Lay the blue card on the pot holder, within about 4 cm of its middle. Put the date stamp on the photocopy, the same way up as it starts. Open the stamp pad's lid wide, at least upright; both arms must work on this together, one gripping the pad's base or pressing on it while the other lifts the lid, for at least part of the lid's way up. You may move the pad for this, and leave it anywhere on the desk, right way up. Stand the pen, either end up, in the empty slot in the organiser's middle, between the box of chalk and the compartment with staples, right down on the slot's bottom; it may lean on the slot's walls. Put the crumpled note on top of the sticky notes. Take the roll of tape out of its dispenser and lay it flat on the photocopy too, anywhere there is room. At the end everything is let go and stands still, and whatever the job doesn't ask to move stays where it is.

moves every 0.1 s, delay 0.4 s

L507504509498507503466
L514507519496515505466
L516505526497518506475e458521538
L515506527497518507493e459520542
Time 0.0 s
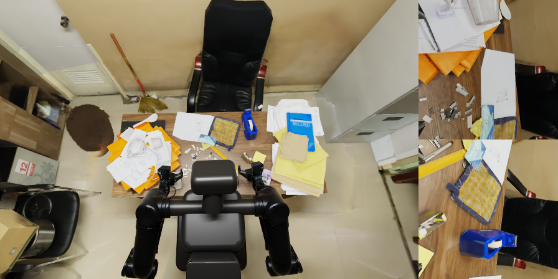C570 R560809327485555582598498519106e576752201 L446815322509560580599503486107e432752200

L516507526497518507500
L517506526497518506500
L516506526497518507500
L515505527497517507500
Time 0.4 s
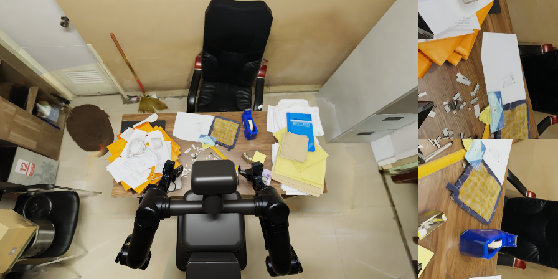C570 R560809327485555582598498519106e576752201 L451818328520566573594508467074e422758210

L516506526497517507500
L516506527497518507500
L516506526496518507500
L514506527497518507500
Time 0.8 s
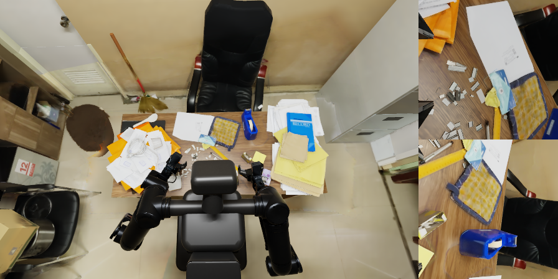C570 R560809327485555582598498519106e576752201 L458822337531572562581514443074e411764229

L515506527497518507500
L514506527497517507500
L514506527497517507500
L514506526497517507500
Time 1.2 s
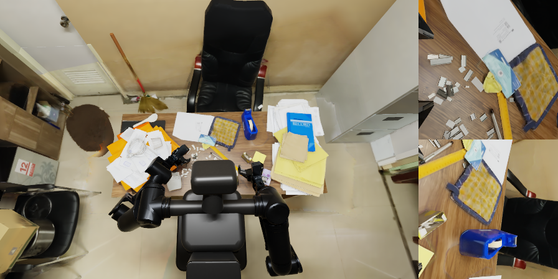C570 R560809327485555582598498519106e576752201 L465826345538579547562516423074e405766251

L514506526497517507500
L516506526496518507500
L515507526496518507500
L515506528497517507500
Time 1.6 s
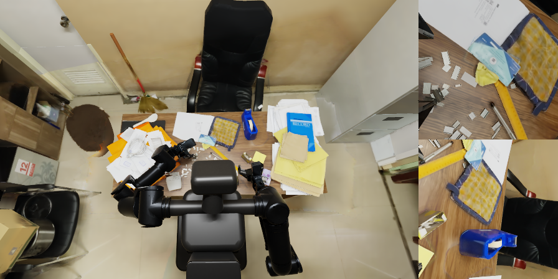C570 R560809327485555582598498519106e576752201 L471830354541586532539515409074e404764271

L515507527497517507500
L515506526497517506500
L508503517498509504500
L506502515498508504500
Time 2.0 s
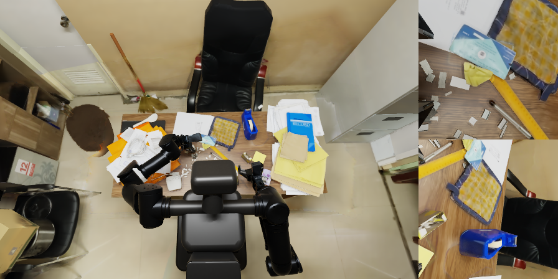C570 R560809327485555582598498519106e576752201 L478834363538591516513511401074e410761289

L508505514497511505500
L510503516498510504500
L505501510499505502500
L503502508499505502500
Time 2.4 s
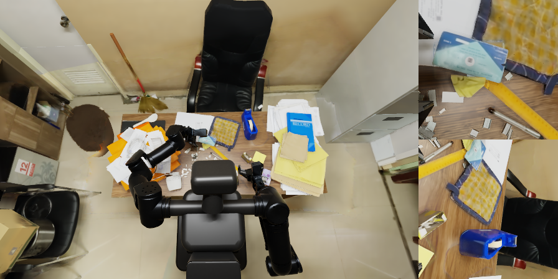C570 R560809327485555582598498519106e576752201 L483836370534594504492507401074e419757302

L504503508499506503500
L505501509499505502500
L504501507499504502500
L503501506499504502500
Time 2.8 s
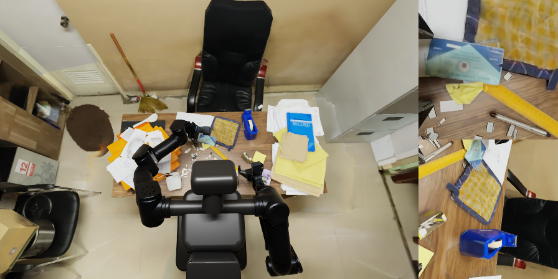C570 R560809327485555582598498519106e576752201 L486838375530595497480504402074e427755308

L505501506499505502500
L503501507499504502500
L502501505
L501500503
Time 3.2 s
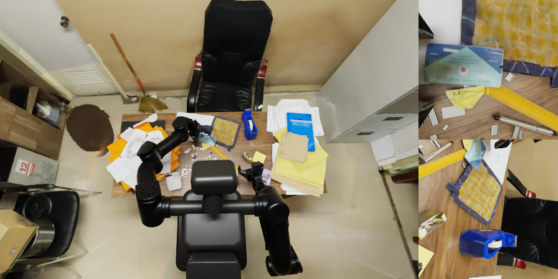C570 R560809327485555582598498519106e576752201 L487839377527596494473501404074e432753312

hold
hold
hold
L501508501
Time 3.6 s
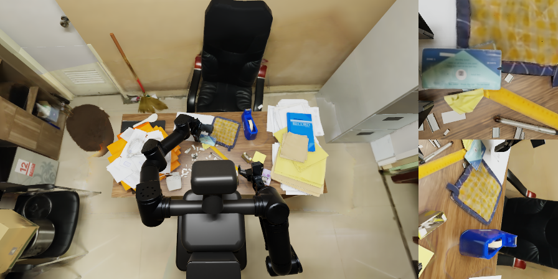C570 R560809327485555582598498519106e576752201 L488840379525597491469499405074e437752314

L500514501501501500500
L499515499
L499513499
L500509498
L500508499
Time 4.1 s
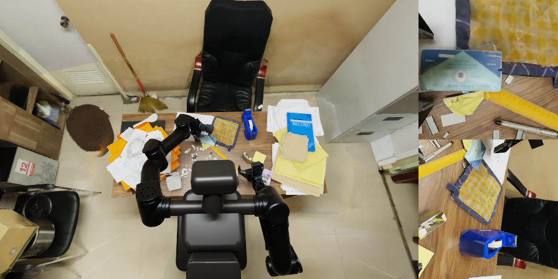C570 R560809327485555582598498519106e576752201 L489841380525597492469500405074e439752315

L500508499
L500508499
L500506500
L500506500
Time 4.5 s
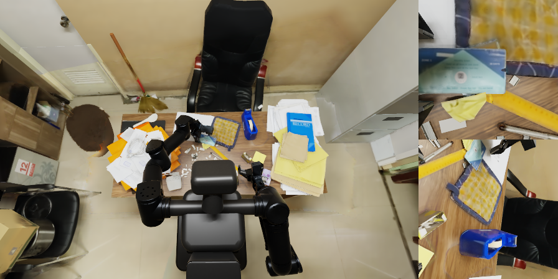C570 R560809327485555582598498519106e576752201 L488845380524597492468500405074e443752315

L500506501
L500504500
L500501500500501501494
L500499500500501500494
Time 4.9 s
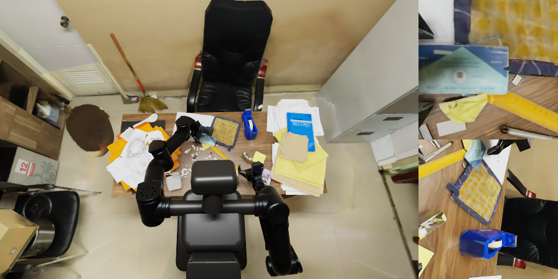C570 R560809327485555582598498519106e576752201 L488849379524597492468500405074e446752315

L500499500500500500488
L500500500500500500488
L499501500500500500488
L499502499500499500488
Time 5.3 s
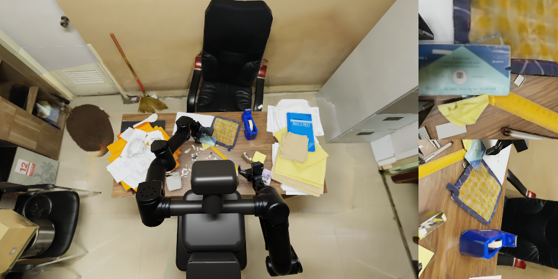C570 R560809327485555582598498519106e576752201 L488850379524597492468500405071e449752315

L499502499500499500489
L499502499499500500494
L499502499499500500494
L498501499500500501494
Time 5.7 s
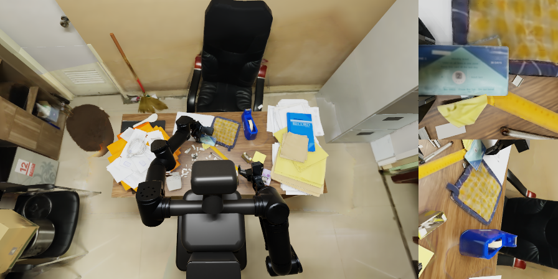C570 R560809327485555582598498519106e576752201 L489849380524597492467500406061e449751316

L499501499500500501504
L499502499
L498501499
L499501499
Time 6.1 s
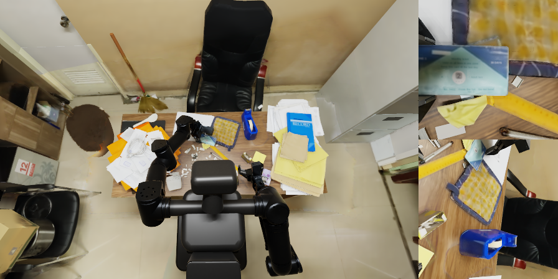C570 R560809327485555582598498519106e576752201 L489849380525597492467500406061e450751316

hold
L499501499
hold
hold
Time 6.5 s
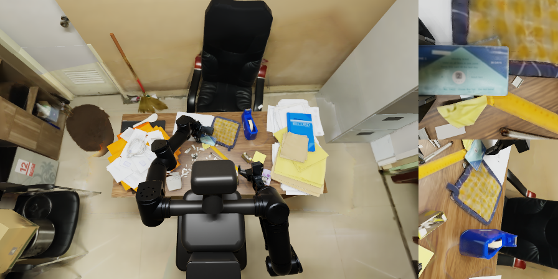C570 R560809327485555582598498519106e576752201 L489849380524597492467500406061e449751316

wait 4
L500496499500499500500
L500490499500498500500
L505487501501491497500
L511486504502485495500
L513488502501483494500
L513488502501483494500
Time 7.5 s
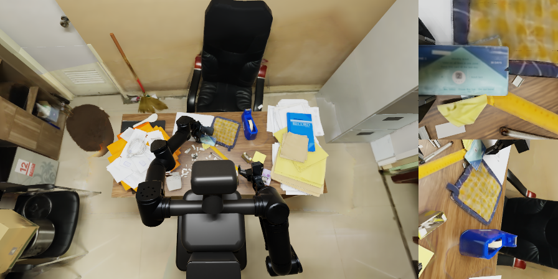C570 R560809327485555582598498519106e576752201 L488849379523597492469499405061e447752315

L513488502501483494500
L514489502501483494500
L519491504501483494500
L524492504501483494500e509504498
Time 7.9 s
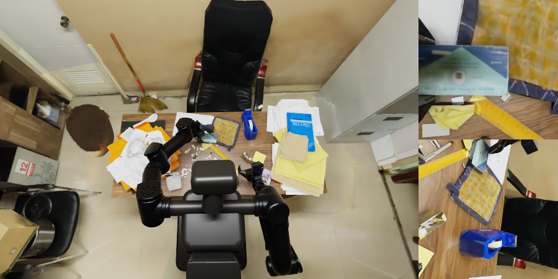C570 R560809327485555582598498519106e576752201 L491845380529596499490502400061e440755312

L534494504501483494500e518503500
L536497506501484495500
L537498505501485495500
L531499504501486495500
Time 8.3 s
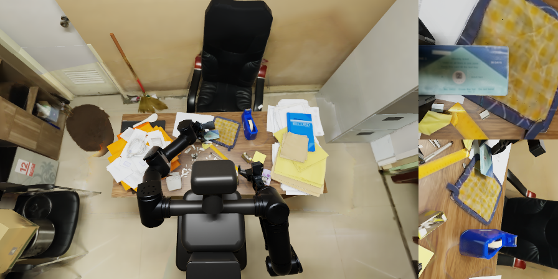C570 R560809327485555582598498519106e576752201 L495843381534594508517502402061e440759308

L525499503500489496500
L519500502500491496500
L517499504500492497500e507493507
L514500503500493498500e503489511
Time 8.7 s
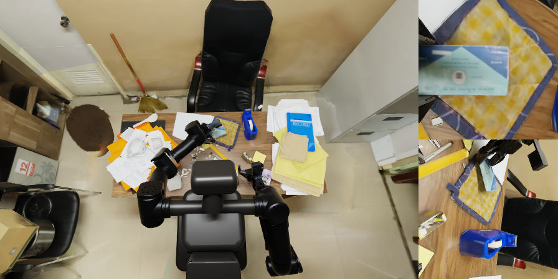C570 R560809327485555582598498519106e576752201 L508843383536591519540503408061e449760307

L509496508502496499500
L508496506502497499500
L507496505501497499500
L506498505
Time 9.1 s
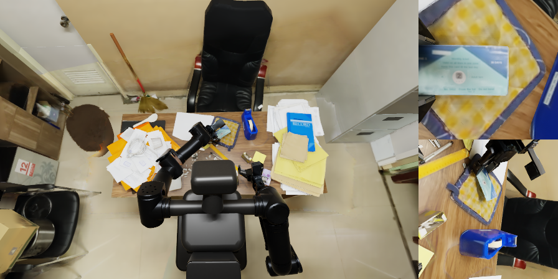C570 R560809327485555582598498519106e576752201 L515845382537590522553499415061e455760307

L504500506
L503501505
L502499506
L501497506502501500517
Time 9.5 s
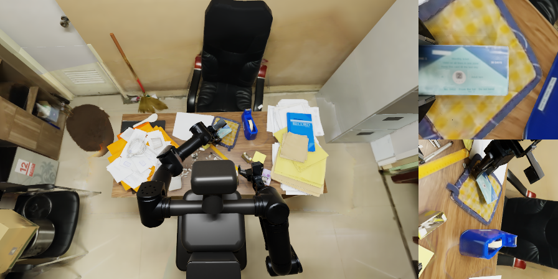C570 R560809327485555582598498519106e576752201 L518845383537590525557499418061e456757310

L501496505501501500517
L501496503501500500512
L502495504
L503495503
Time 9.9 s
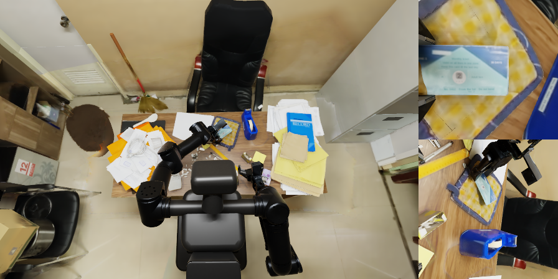C570 R560809327485555582598498519106e576752201 L519847383537589525557499418063e456754313

L502497502
L502497502
L501498501
hold
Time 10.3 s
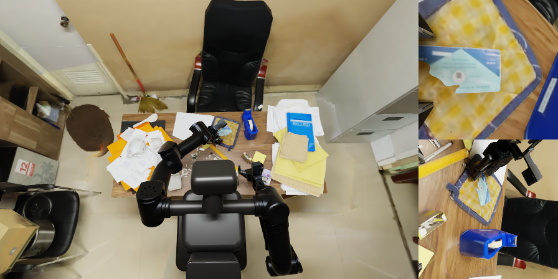C570 R560809327485555582598498519106e576752201 L518847384537589526557500418076e456754313

hold
hold
hold
R502501515498500499460 L495487497500499499500
